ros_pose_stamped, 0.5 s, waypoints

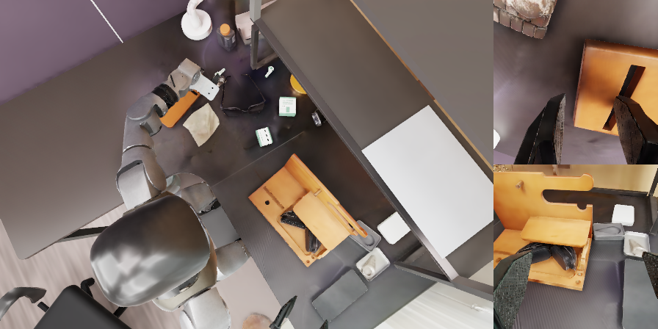R 165 -279 207, 88 37 -28, 37 -93 -5, 82. L 214 438 16, 4 30 -95, -88 -44 -18, 34. Camera 157 -12 875, 8 14 -99, 86 -50 0
right_pose: {position: {x: 0.1646, y: -0.2785, z: 0.2068}, orientation: {x: -0.789, y: -0.138, z: -0.584, w: 0.134}}
right_gripper: {position: 0.0822}
left_pose: {position: {x: 0.2140, y: 0.4379, z: 0.0159}, orientation: {x: -0.847, y: 0.510, z: 0.058, w: 0.140}}
left_gripper: {position: 0.0341}

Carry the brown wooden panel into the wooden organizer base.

left_pose: {position: {x: 0.1998, y: 0.4317, z: 0.0130}, orientation: {x: -0.848, y: 0.513, z: 0.079, w: 0.104}}
left_gripper: {position: 0.0353}
